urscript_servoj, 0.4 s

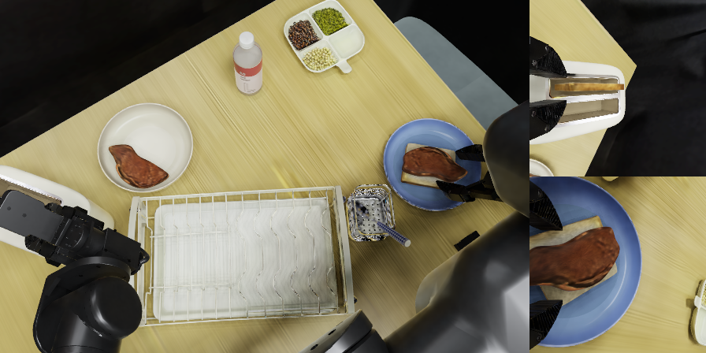R joints 3 -69 82 -104 -48 -23 -34, 162 -266 35, 60 22 -77, 35 -94 0, 79. L joints -4 77 -33 -114 100 -4 59, 456 474 242, 61 41 -67, 56 -83 0, 26. Camera 107 256 1056, 25 -17 -95, -56 -83 0
servoj([0.0566, -1.2054, 1.4371, -1.8110, -0.8424, -0.3933, -0.5999]) # right
rq_move(65) # right
servoj([-0.0677, 1.3427, -0.5782, -1.9950, 1.7501, -0.0719, 1.0224]) # left
rq_move(192) # left

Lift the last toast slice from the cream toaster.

servoj([0.0988, -1.3625, 1.4593, -1.9807, -0.8062, -0.4266, -0.6602]) # right
rq_move(1) # right
servoj([-0.1498, 1.2197, -0.5991, -1.8206, 1.6877, 0.0114, 0.9556]) # left
rq_move(204) # left
